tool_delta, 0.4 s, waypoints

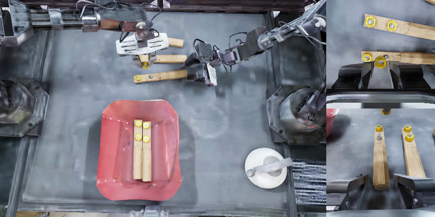R 76 809 389, -85 53 -8, -9 1 100, 40. L -56 741 389, 0 100 -2, 98 0 18, 18. Camera 831, 0 95 30, 100 0 0

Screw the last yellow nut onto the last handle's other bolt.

R500500500500500500499 L479515529498501476482
